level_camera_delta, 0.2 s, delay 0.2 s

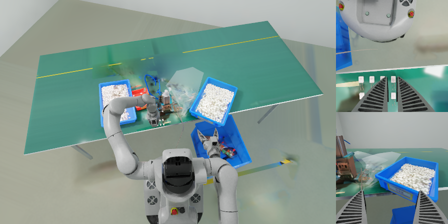R 277 1245 534, -6 38 92, 100 -2 7, 119. L -120 1395 653, 0 100 0, -99 0 -15, 19. Camera 1417, 0 87 48, 100 1 0

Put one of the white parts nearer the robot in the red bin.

R500500500500500500499 L498507499500500500501
